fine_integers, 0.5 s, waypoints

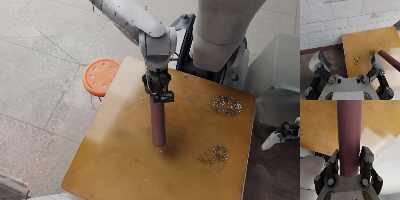R 368 -143 138, 12 5 -99, 40 -92 0, 60. L 561 238 359, 81 -13 -58, -16 -99 0, 126. Camera 698 -52 816, -37 -13 -92, -34 94 0
36845,-14290,13847,-30407,-6347,-1975,6047,56128,23837,35933,27193,-2211,14110,12620

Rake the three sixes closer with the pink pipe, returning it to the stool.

37779,-13854,10545,-30340,-6639,-2238,1938,56128,23837,35933,27193,-2211,14110,12620
